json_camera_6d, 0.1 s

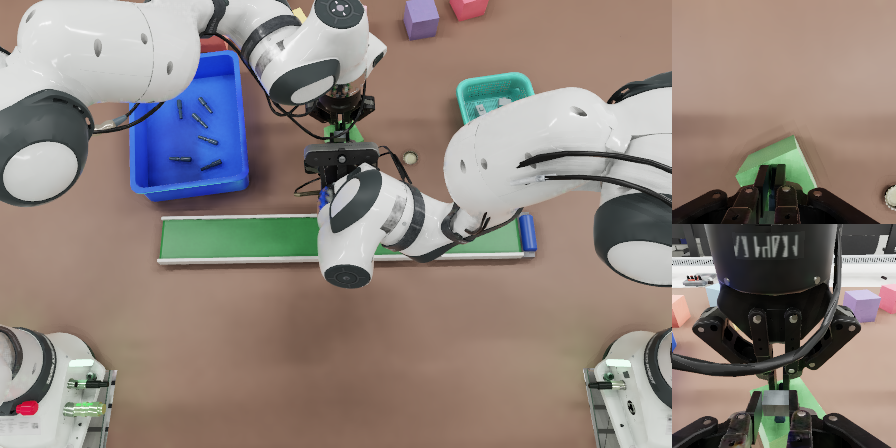R 9 -161 1069, -3 -69 72, 100 -5 0, 23. L 10 -198 1099, 1 29 96, 100 -4 0, 8. Camera 1038, -2 -34 -94
{"right": {"position": [0.009, -0.161, 1.069], "rotation": [-0.037, -0.722, -0.691, 0.999, -0.047, -0.004], "gripper": 0.023}, "left": {"position": [0.010, -0.198, 1.099], "rotation": [-0.041, -0.957, 0.287, 0.999, -0.044, -0.001], "gripper": 0.008}}

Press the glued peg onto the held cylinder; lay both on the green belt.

{"right": {"position": [0.012, -0.163, 1.065], "rotation": [-0.032, -0.719, -0.694, 0.999, -0.041, -0.003], "gripper": 0.000}, "left": {"position": [0.011, -0.196, 1.105], "rotation": [-0.035, -0.957, 0.289, 0.999, -0.038, -0.005], "gripper": 0.000}}
